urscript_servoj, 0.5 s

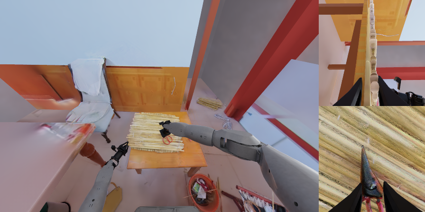R joints -60 -21 94 68 -105 -45 -35, 644 8 49, 22 11 -97, 43 -90 0, 30. L joints -3 21 1 -60 92 33 37, 577 358 11, 90 -43 0, 0 0 100, 22. Torso joints -500. Base. Camera 154 61 827, 77 0 -64, 0 -100 0
servoj([-1.0555, -0.3713, 1.6359, 1.1884, -1.8409, -0.7795, -0.6169]) # right
rq_move(171) # right
servoj([-0.0438, 0.3584, 0.0202, -1.0409, 1.6007, 0.5698, 0.6496]) # left
rq_move(193) # left
set_torso([-0.500])
set_base([0.000, 0.000, 0.0000])

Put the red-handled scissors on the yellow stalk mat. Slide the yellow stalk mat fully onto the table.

servoj([-1.0573, -0.3539, 1.6359, 1.1694, -1.8409, -0.7795, -0.6131]) # right
rq_move(255) # right
servoj([-0.0373, 0.3542, 0.0175, -1.0381, 1.5999, 0.5668, 0.6447]) # left
rq_move(255) # left
set_base([0.000, 0.000, -0.0002])
